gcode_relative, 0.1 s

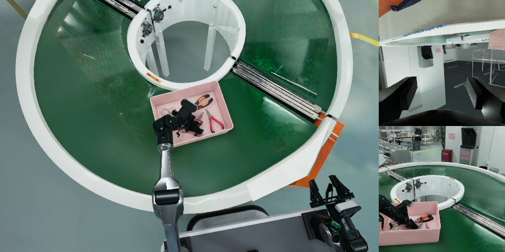R 191 -293 119, 99 4 -16, -3 100 6, 71. L 533 122 31, 21 -59 -78, 76 60 -26, 30. Camera 246 211 996, 27 -5 -96, -18 -98 0

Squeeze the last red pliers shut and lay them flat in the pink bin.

T2 G91 G1 X-0.3 Y0.1 Z-0.6 A0.0 B0.4 C0.2 S42.8
